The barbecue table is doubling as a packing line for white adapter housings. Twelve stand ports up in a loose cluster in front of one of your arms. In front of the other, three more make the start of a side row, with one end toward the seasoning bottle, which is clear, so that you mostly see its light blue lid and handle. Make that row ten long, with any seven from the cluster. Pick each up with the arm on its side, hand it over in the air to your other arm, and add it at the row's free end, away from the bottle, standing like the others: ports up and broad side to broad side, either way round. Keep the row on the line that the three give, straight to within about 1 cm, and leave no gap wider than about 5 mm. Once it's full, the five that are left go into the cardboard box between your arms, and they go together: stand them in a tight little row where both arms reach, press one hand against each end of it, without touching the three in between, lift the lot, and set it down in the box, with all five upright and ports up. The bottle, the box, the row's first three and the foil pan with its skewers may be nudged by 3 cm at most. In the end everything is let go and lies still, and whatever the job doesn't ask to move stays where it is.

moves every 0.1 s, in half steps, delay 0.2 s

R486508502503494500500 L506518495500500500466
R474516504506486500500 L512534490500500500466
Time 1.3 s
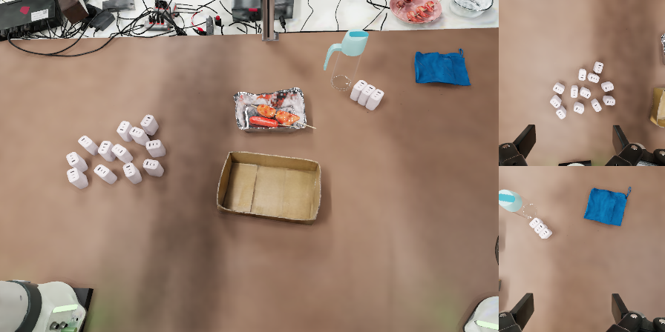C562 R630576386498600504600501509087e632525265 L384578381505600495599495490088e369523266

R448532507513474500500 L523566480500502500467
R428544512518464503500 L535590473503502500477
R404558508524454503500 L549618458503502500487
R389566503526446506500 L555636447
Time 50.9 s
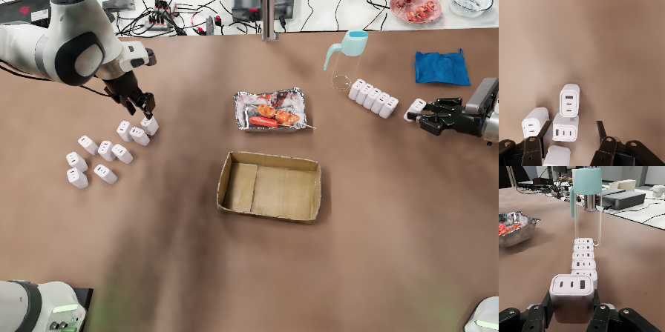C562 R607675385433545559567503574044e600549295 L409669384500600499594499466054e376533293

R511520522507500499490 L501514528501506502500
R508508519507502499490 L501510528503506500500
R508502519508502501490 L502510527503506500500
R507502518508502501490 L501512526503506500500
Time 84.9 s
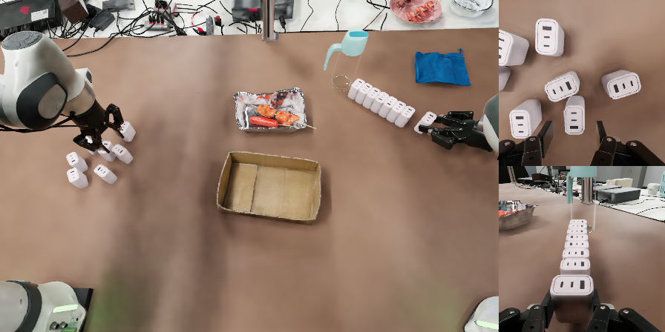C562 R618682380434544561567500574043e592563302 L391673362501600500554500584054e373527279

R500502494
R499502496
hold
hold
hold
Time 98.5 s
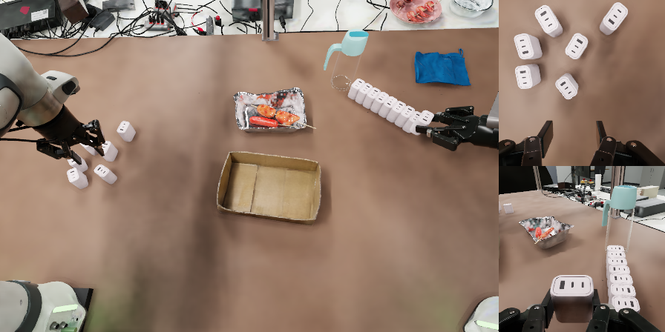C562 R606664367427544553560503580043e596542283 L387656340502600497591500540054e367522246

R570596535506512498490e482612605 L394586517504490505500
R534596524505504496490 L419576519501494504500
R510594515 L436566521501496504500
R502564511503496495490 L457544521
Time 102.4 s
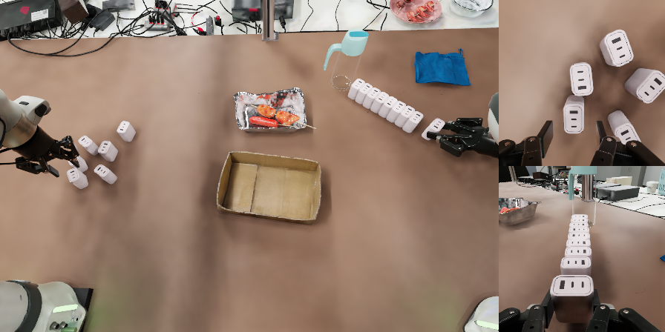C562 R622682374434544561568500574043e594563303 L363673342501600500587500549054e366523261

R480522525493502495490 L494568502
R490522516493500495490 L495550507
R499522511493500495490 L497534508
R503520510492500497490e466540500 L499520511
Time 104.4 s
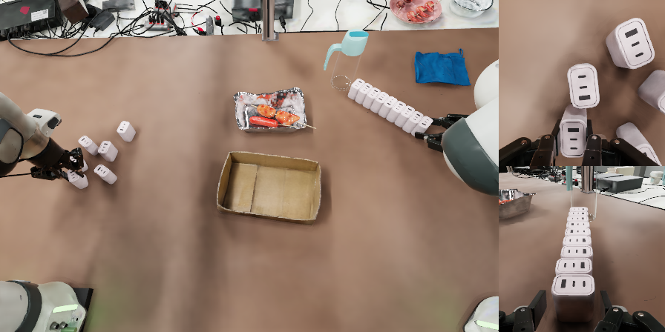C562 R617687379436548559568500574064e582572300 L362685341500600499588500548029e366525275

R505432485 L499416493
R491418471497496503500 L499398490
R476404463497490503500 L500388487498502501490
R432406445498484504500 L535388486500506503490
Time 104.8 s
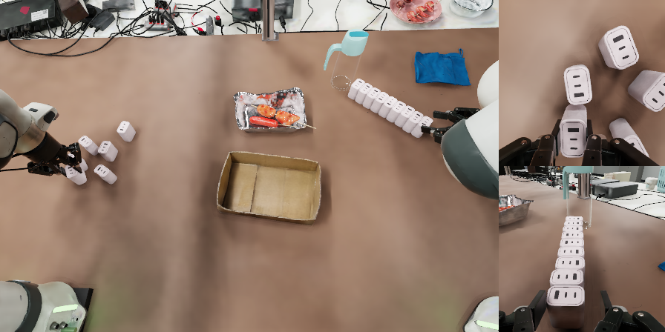C562 R620679380436548560568499573064e581570297 L363679343501600500588499547029e366524268

R393414434498478504500 L569392483498508504490
R358436421498472507500 L613414482498512504490
R342456417497470505500e494412386 L643434483498512504490
R340474416495470504500e503420392 L659458482497512503490
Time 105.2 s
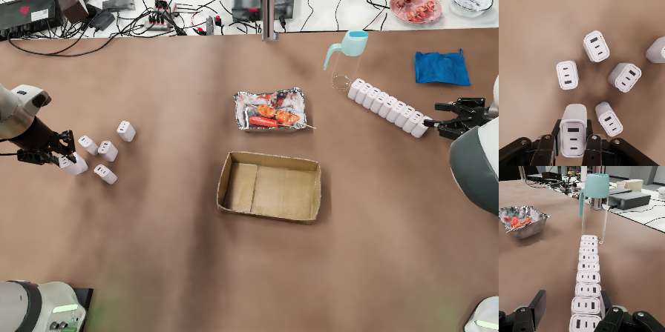C562 R611666376431548555562498579064e577562287 L369664343502600501591498542029e366522253

R344480420497470503500 L662474483495512504490
R350482423498472501500 L659486485495512504490
R352482426498472501500 L658490491495512504490
R352482426500472500500 L659494495493510504490
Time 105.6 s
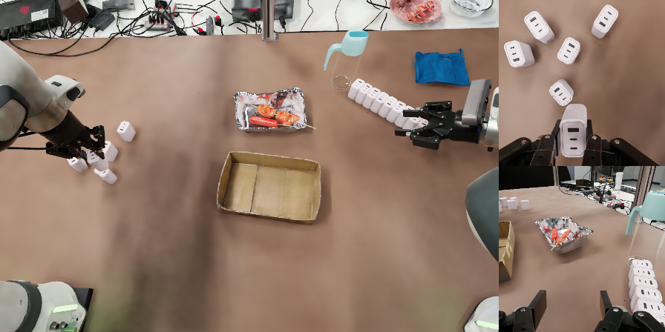C562 R589662366423546544549500587064e572556273 L391658342502600502594498534029e368522247

R354482428500472500500e530444421 L661498497493510504490
R355482432500472500500e534446432 L662500501493510504490
R353480436498472501500 L664502501493510504490
R351478440498472501500 L663502502491510505490
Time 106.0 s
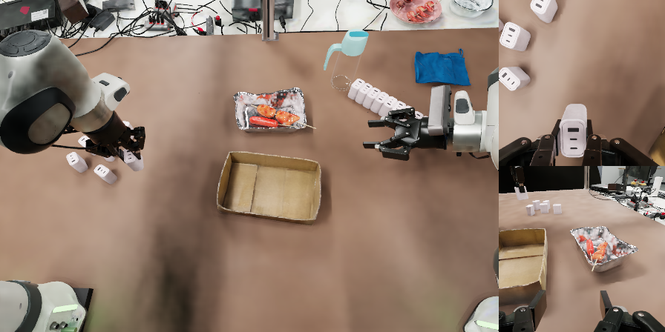C562 R564659356416545530534500594064e571552259 L417655340502600503597497525029e371522250

R350480445500472500500 L664502504492512507490
R347484447500472500500 L662502508494512508490
R346488450500472500500e520480483 L662502511495512507490
R359494468502476499500e513488500 L662502514495512507490
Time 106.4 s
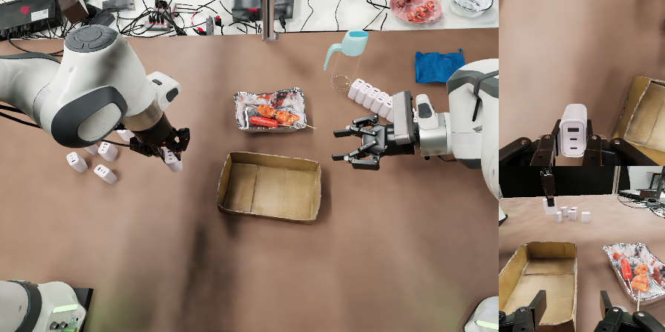C562 R539656344411544515517501599064e572548248 L446654338503600502599497515029e379523261

R374496485502480499500 L661502515495512507490
R402496500502488499500 L660502518497510508490
R424496510 L660504518498510507490
R455500515 L644504521498508507490
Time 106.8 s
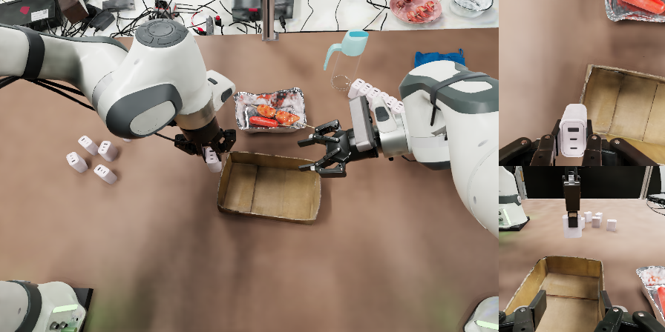C562 R520655338410543503504501600064e572549244 L469653337503600501600497506029e387527272

R477504517 L629506521498508507490
R492506518 L597506524499502508490
R496506517 L573504527499500508490
R497506515 L539502527501496507490
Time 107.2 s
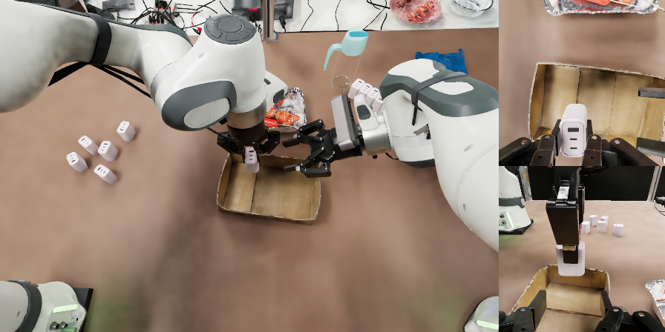C562 R511654337410543500500501600064e571549244 L494653336503600499600497497029e398534283

R495506512 L515500527501494507490
R495504510 L498500525501494507490
R495500507 L488498523502494509490
R497498503 L487498522504494507490
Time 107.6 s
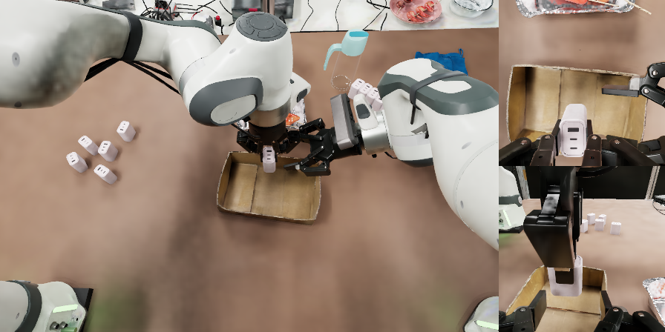C562 R511655338410544501501500600064e571549245 L503653337503600498600497495029e403539287

R499496498 L486498520504494507490
R500496497 L489498518502494506490
R502496496 L492500512
R503498497 L494502508
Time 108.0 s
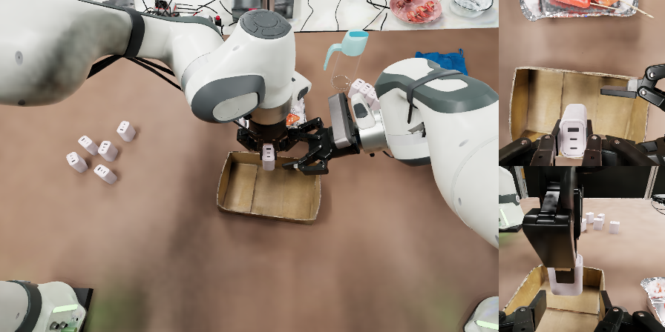C562 R510655339410544502502500600064e571549246 L502653338501600499600499497029e403539288

R505500496 L498502504
R505502496
R505504496
R505504496
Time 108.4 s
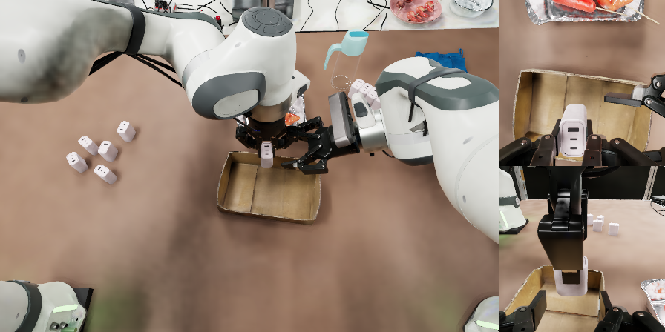C562 R510654339410544502502500600064e572549246 L501653340500600500600500498029e404540288

R505504496
R505502496
R503502497
hold
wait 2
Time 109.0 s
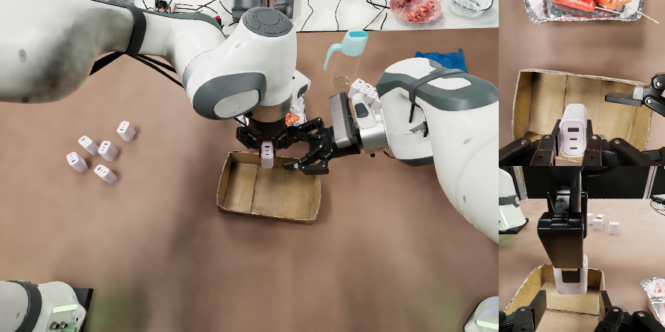C562 R510655339410544502502501600064e572549246 L502653339500600499600500498029e404540288

hold
R487500498
R475500498
R456498498
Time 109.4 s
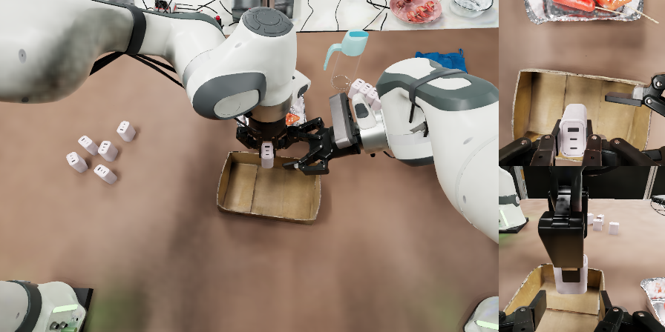C562 R510655339410544502502500600064e572549246 L502653339500600499600500498029e404540288

R439494502
R437492507
R441492511
R457496511497506500500
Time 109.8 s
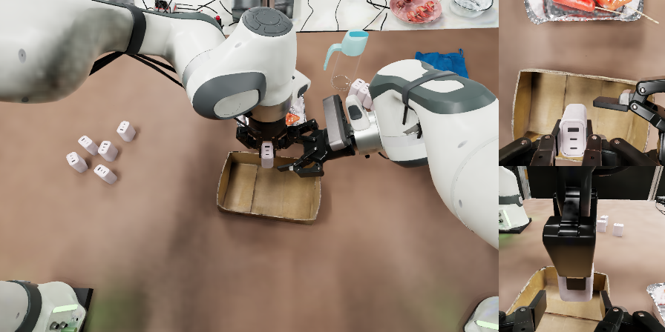C562 R506655338410544500500499600064e572549246 L502653339500600499600500498029e404540288

R471498512496508498500
R481502511496508498500
R484502512496508498500
R485502510496506498500
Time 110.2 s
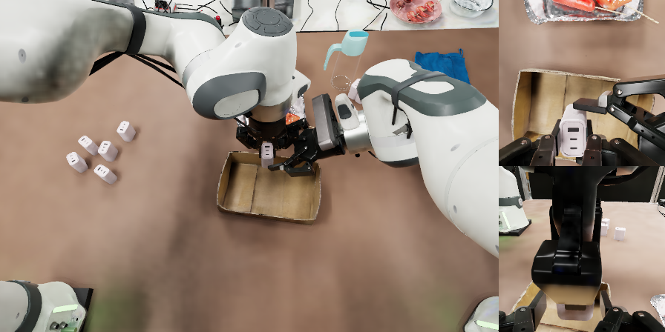C562 R501654338410544500499499600064e571549245 L502653339500600499600500498029e404540288

R485502510496506498500
R485504507
R491506505
R495508504499502498460
